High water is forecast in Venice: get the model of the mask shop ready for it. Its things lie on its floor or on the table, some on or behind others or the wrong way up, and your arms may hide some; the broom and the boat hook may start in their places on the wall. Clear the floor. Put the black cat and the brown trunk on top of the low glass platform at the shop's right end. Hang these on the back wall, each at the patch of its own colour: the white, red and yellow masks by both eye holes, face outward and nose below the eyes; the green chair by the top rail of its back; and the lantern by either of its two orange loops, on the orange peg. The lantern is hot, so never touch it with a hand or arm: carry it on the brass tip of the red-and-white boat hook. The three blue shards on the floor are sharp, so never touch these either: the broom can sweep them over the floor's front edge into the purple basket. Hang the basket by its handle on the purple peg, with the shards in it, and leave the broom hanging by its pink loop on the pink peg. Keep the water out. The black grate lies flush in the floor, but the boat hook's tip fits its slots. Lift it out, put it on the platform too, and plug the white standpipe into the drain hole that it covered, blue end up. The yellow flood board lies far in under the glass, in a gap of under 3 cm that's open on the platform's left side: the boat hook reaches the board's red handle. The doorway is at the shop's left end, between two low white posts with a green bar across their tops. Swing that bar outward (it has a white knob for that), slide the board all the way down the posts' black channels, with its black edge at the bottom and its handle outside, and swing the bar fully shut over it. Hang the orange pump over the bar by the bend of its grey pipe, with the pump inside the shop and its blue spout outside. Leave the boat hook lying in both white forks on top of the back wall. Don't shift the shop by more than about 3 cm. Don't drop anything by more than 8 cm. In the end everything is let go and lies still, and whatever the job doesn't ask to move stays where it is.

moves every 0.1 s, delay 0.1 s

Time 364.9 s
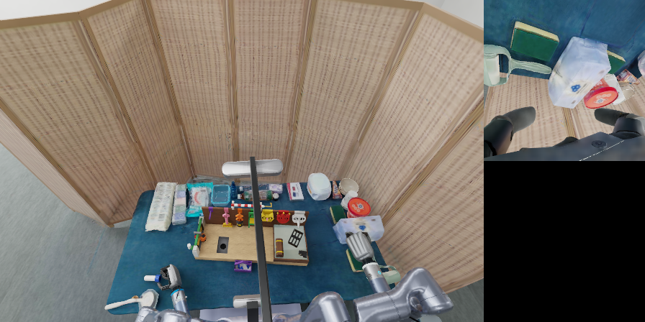C546 R625748361539582542452479585064e621672291 L393804346417556505506499600041e411738292

L496503500
L495504500
L494504500
L495504501
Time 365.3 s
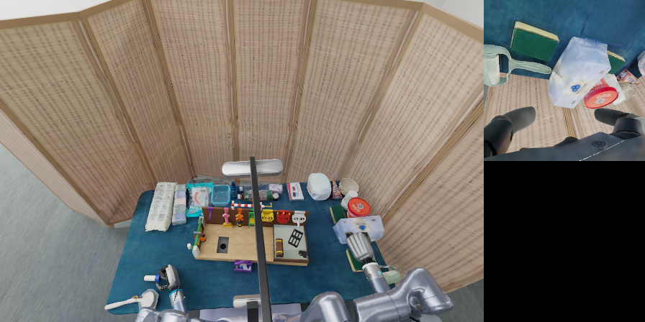C546 R625748361539582542452479585064e621672291 L390806346417556505506499600041e411738292

L497503500
L499502499
hold
hold
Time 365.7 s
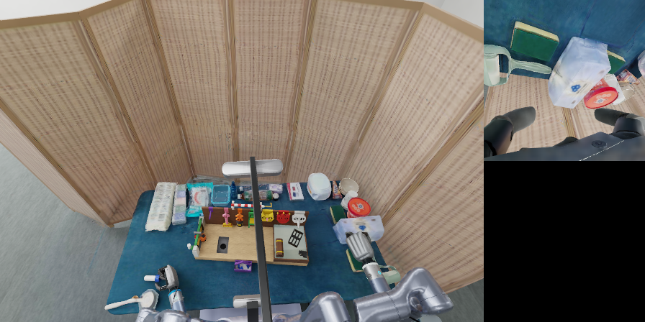C546 R625748361539582542452479585064e621672291 L389807346417555505506500600041e411738291

hold
L500501500500501500460
L500500500500501500460
L500500500500500500474
